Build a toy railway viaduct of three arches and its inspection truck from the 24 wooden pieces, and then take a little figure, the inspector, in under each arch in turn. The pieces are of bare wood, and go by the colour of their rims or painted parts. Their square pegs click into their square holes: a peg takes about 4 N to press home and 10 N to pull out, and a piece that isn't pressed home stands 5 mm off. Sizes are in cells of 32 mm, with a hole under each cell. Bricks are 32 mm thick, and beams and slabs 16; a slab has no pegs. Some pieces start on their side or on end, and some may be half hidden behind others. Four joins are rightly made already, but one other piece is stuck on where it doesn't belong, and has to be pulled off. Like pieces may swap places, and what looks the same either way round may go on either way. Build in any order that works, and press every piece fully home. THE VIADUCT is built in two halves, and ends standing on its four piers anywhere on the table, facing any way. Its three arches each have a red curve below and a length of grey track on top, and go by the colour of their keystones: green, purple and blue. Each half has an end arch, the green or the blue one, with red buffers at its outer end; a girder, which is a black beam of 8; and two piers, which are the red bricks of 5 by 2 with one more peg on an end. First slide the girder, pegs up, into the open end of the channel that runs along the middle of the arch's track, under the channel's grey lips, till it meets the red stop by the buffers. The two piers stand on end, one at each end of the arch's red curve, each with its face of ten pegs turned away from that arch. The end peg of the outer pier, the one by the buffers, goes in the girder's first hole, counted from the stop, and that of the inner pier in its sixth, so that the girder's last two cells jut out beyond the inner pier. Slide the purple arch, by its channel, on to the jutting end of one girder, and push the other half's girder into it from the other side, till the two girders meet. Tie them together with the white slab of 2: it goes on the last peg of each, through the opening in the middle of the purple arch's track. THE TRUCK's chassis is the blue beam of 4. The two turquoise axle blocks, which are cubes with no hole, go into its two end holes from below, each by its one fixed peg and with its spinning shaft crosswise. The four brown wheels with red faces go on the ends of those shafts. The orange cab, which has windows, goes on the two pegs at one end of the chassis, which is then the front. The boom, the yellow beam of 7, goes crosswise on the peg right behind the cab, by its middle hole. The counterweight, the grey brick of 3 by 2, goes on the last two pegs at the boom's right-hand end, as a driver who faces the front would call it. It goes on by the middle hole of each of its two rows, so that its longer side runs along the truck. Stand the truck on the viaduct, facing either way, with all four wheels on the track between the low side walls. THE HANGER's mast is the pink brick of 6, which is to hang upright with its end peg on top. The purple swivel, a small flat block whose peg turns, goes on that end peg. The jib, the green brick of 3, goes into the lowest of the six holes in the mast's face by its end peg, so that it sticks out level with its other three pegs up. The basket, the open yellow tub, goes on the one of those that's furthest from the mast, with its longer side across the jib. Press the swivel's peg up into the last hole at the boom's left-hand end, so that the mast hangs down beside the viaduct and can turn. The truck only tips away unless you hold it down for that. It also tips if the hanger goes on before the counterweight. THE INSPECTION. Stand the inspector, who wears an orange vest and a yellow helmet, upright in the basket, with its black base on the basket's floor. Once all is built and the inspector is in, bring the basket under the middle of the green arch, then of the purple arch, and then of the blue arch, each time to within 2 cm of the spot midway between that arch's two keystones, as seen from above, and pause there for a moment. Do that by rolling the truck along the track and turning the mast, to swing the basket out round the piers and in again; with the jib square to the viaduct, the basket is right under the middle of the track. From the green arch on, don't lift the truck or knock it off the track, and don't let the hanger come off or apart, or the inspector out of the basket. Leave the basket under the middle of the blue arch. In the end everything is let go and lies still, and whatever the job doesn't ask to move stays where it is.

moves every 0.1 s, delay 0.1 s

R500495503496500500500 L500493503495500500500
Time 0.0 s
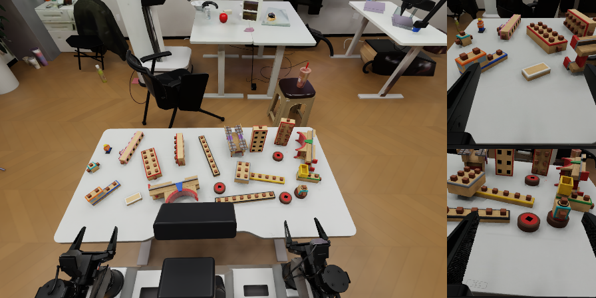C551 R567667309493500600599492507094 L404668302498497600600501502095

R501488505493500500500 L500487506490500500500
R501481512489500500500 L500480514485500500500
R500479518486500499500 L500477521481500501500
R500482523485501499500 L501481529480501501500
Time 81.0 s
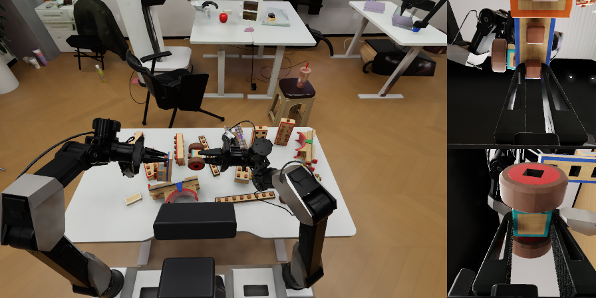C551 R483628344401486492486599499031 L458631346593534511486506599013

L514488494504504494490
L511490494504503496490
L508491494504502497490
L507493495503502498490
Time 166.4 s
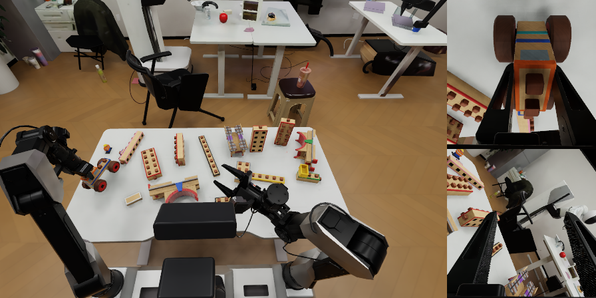C551 R499637335417487555539416539061 L370675352504600503403503526031

L492516499
L493514498498499501490
L495509499
L497507499
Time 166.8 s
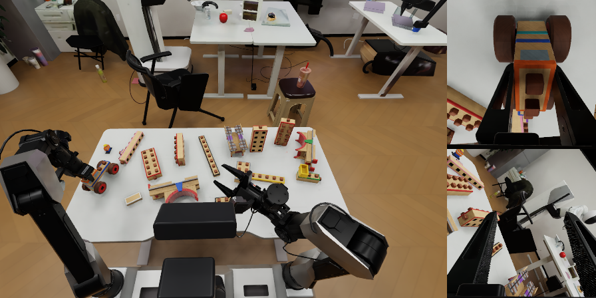C551 R499637335417487555539416539061 L368680352502600502403502524031

L498508499
L498509499
L498508499
L498507499
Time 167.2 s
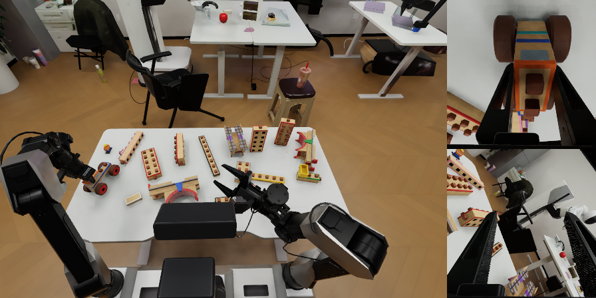C551 R499637335417487555539416539061 L367683352502600502403502524031

L498506499
L498504499
L498504499
L498504499
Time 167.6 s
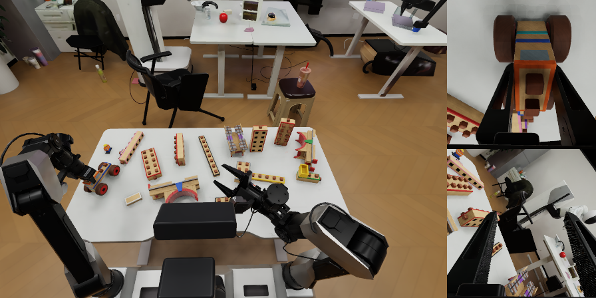C551 R499637335417487555539416539061 L367684352502600503403501524031

L498503499
L498503499
L498503499
L498503499
L498502499
L498502499
L498502500
L498502500
L498501500
L499501500
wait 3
L499501500500500501522
L500501500500500501522
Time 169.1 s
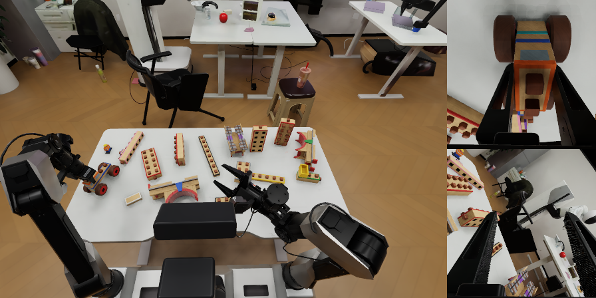C551 R499637335417487555539416539061 L367684352501600502403500524033

L501501500499500500518
L504497499
L503496500
L503497500
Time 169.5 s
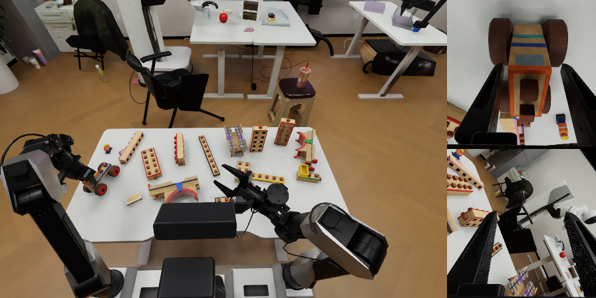C551 R499637335417487555539416539061 L366685352500600501403500524052

L502498500
R500504504495501500524 L502488499
R500508507491502501524 L501476498
R500512511488505503513 L499470500
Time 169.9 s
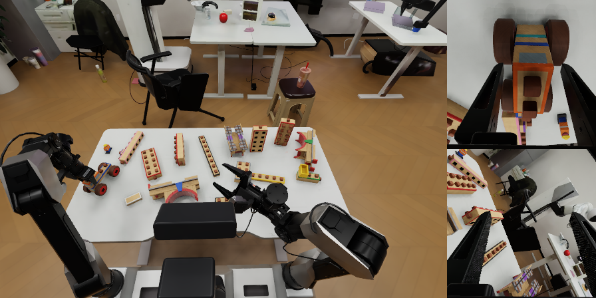C551 R499638336418490556539419543078 L366682351501600500403501524052

R500516514485506504500 L498469500
R499520514483506503500 L499482501
R500520513484507503500 L499495502
R500519512485507503500
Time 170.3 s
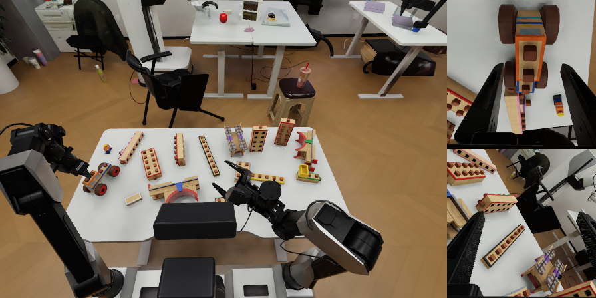C551 R499645341424500565548432556085 L366672351500600502403499524052

R500521512484507503500
R501520511485508504500
R502520510486509504500
R502521510486510503500
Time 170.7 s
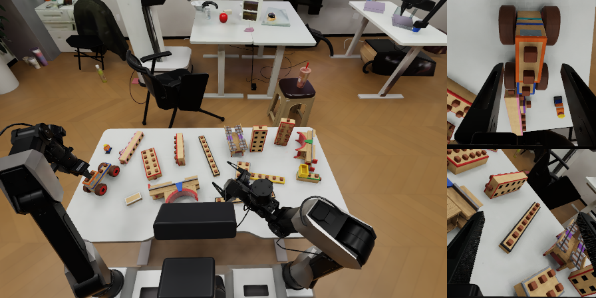C551 R501654346433513573560450563085 L366673351500600502403500524052

R502521509486510503500
R503520508486510504500
R504520508487511504500
R505520507488511504500
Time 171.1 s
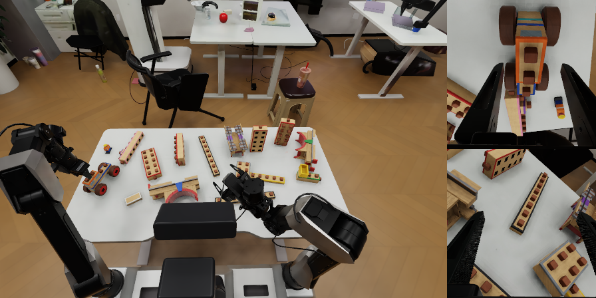C551 R502661350443524579571465562085 L366673351500600501403500524052

R505521506488511504500
R507521506488513503500
R507520505489513503500
R508519504490513504500
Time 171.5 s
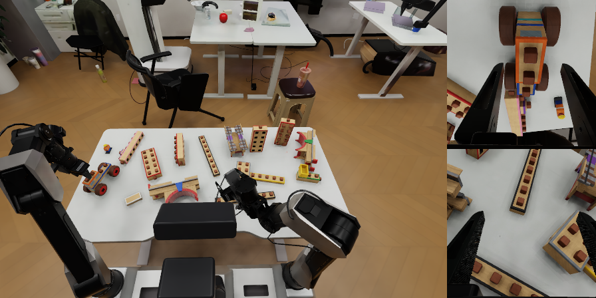C551 R506670352456535583583480552085 L366673351500600501403500524052

R509519504491514503500
R510519503492515503500
R510518502493515503500
R511517501494515503500
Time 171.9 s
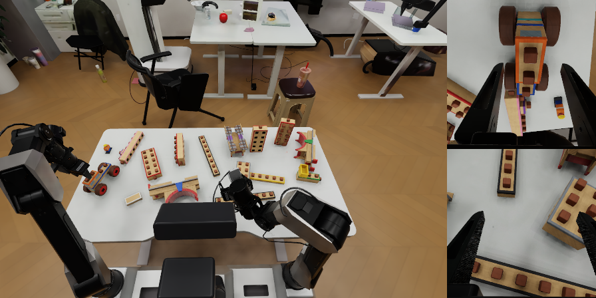C551 R510677354473544586594491534085 L366673351500600501403500524052

R511516501494516503500
R512515500495516502500
R512513499497516502500
R506508499498509501500
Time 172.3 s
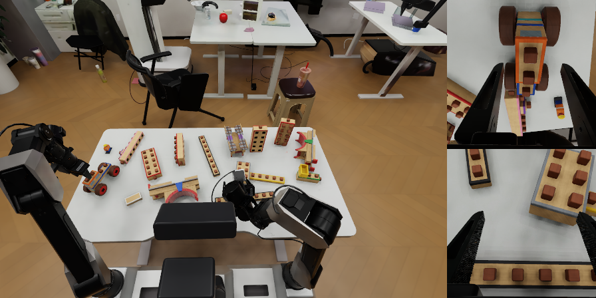C551 R516683354492549587599498510085 L366673351500600501403500524052

R505506499499508500500
R508506500500511501500
R507507499500510501500
R503504500500505500500
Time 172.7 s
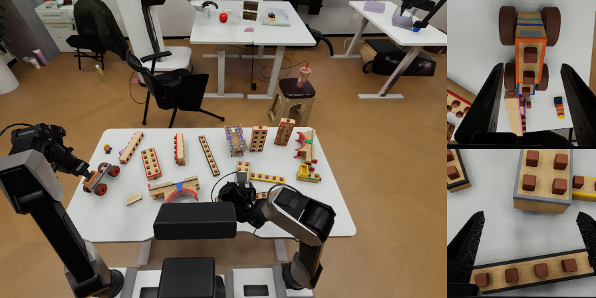C551 R520686354504550586600500495085 L366673351500600501403500524052

R501503502500503500500
R503503504501503500500
R504505505500504500500
R505505505500504500500
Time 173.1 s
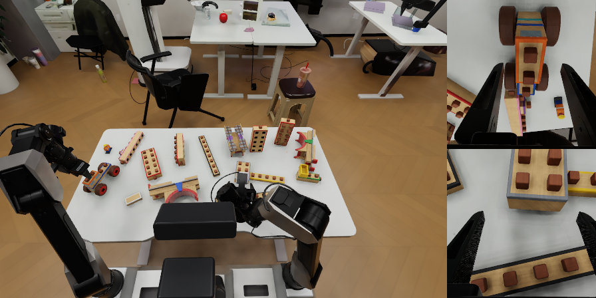C551 R521688355508550586599500490085 L366673351500600501403500524052

R505504505501504500500
R503503503501503500500
R501502502
hold
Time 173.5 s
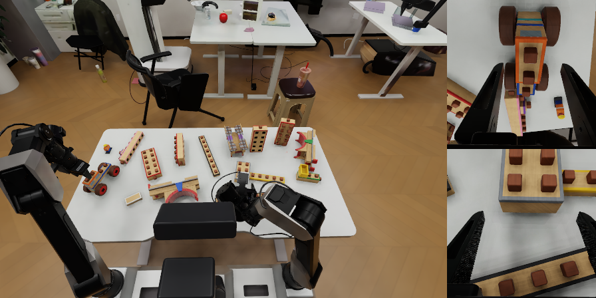C551 R522689356512550586599501486085 L366673351500600501403500524052

hold
hold
R501502506
R502505511
R504509516
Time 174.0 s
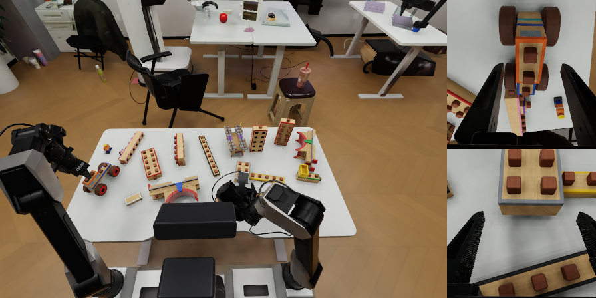C551 R523690358513549586599501485085 L366673351500600501403500524052

R504510517
R504508514499501499500
R502507511
R501505510
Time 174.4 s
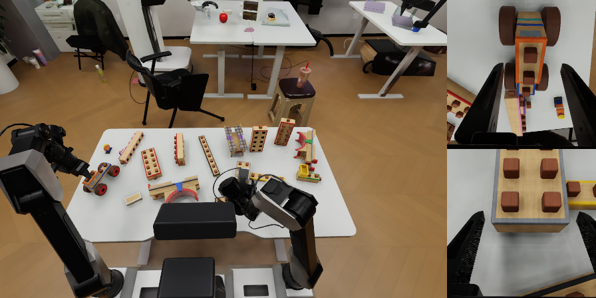C551 R524693363514550586599500484085 L366673351500600501403500524052

R501505508
R501504507
R500503506
R501503506
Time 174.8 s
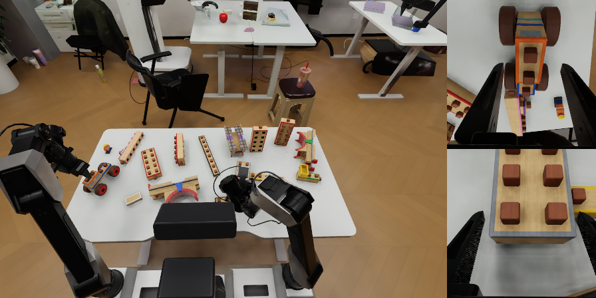C551 R524695366514550586599500484085 L366673351500600501403500524052

R501503506
R501503506
R500502503500500500460
R500501501500500500460
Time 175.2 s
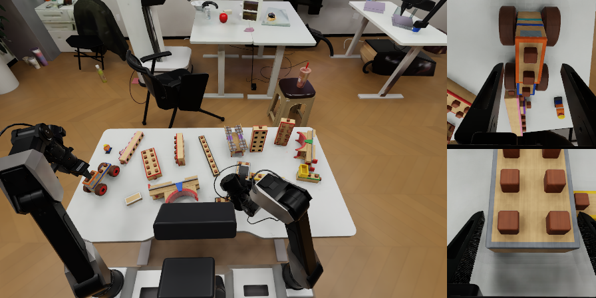C551 R525696368514550586599500484078 L366673351500600501403500524052

R499500501500500500460
R499500500500500500460
R499500500500500500460
R499500500500499500460
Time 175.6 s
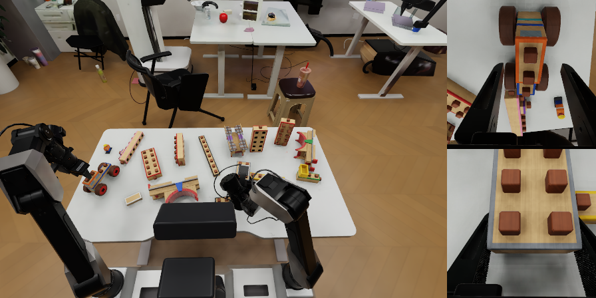C551 R525696368514550586599500484064 L366673351500600501403500524052

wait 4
R500493501 L508495502503503501505
R500486501 L516490504505507503505
R496478501501498498490 L526484506507512506500
R491471503502497497490 L532480508509515508500
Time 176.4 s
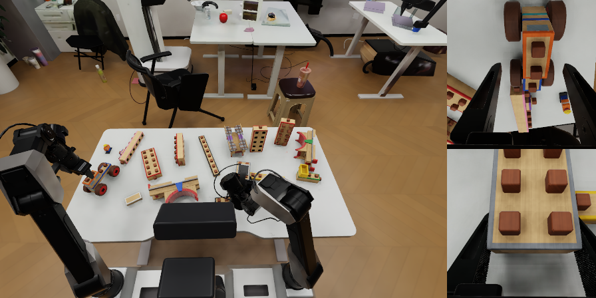C551 R525694368513551585599498486064 L370671352498600505404497529056

R492478503502498499490 L523486505506510505500
R485483503503495497490 L523487505506510505500
R480487502503492493490 L526486507507513506500
R483490501503494495490 L523489505505510504500
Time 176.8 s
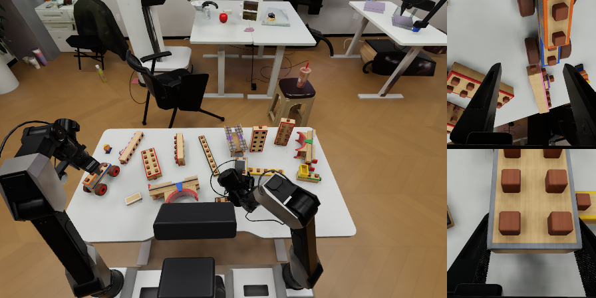C551 R520687369511549587599493492064 L379666355491599514411486544056

R483491502503493495490 L523488505506510505500
R479489503503491493490 L528487507507513507500
R483491502503494496490 L524491505505510505500
R482490502503494496490 L524489505506510505500
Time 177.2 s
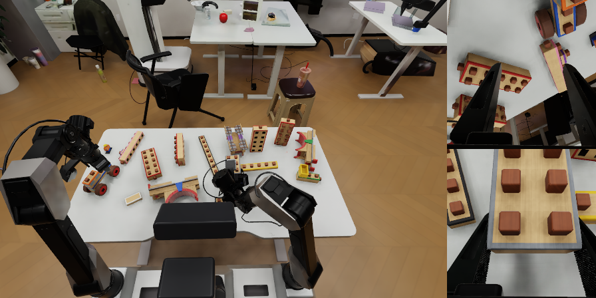C551 R513685369505545589599484502063 L389661358487597523420476555056

R479489503503492493490 L528488507507513506500
R483490502503494496490 L524492506505511504500
R483490502503494496490 L524491505505510505500
R479489502503492493490 L528489507507513507500
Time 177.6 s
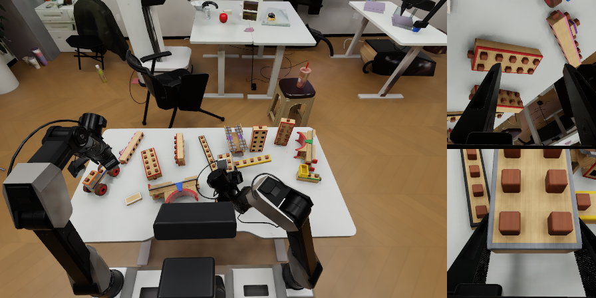C551 R507682369500542591596476511063 L398658360484594531431467564056

R483490502503494496490 L525492506505511504500
R482490502503494496490 L524491505505510504500
R478488502503492493490 L528489507507513506500
R483490502502494496490 L525491506506510504500
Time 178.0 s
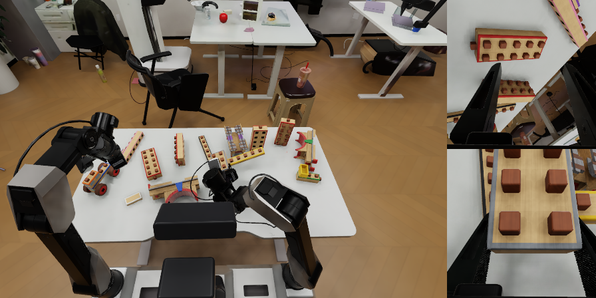C551 R500679370495540592592466520063 L407655363482590540444458571056

R482490501502493497490 L525490505506510504500
R479489502503491493490 L529489507507513506500
R484490502503495496490 L524491505505510504500
R482490502503494497490 L524491505505510504500
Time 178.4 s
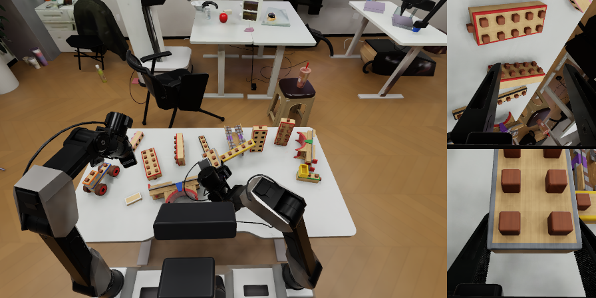C551 R493676370488538592586458528063 L417652365483586548460449576056

R479488502503492493490 L529488507507513506500
R484490502502494496490 L525491505506510504500
R482489501502494497490 L525492505505510504500
R478489502503492493490 L530490507507513506500
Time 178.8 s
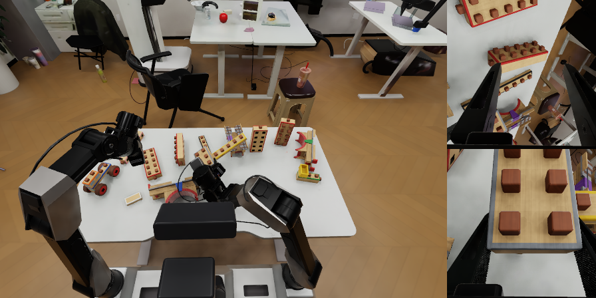C551 R486674371482537591579450535063 L426648368484581557476441577056

R483491502503494496490 L525492506505509504500
R482491501502494496490 L525492505505509504500
R479489502503491493490 L530490508507513506500
R483489502503494497490 L525493505505510504500
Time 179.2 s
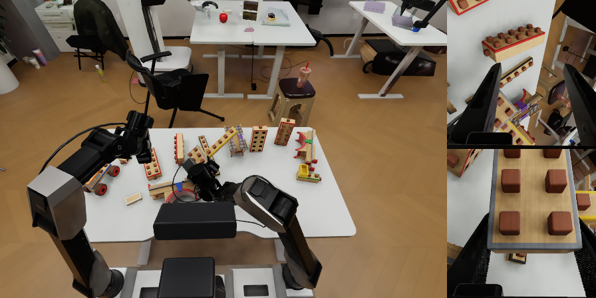C551 R480672371477536590571442541063 L435645370487576564491435575056

R483490501502494497490 L525492505505509504500
R479490502503492493490 L530489507507513506500
R483491502502494496490 L525492505505510503500
R482492501502494496490 L525493505505509503500
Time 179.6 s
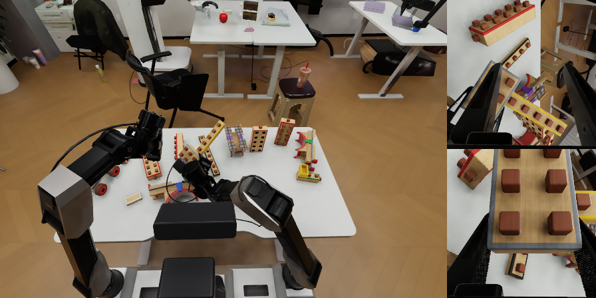C551 R473670371470536589561436546063 L446642373493570571508430571056

R479493502503492493490 L529490507506512506500
R483493501502494497490 L525492505505510504500
R485495501501495497490 L521494504504508503500
R486496502502495496490 L520493504505508503500
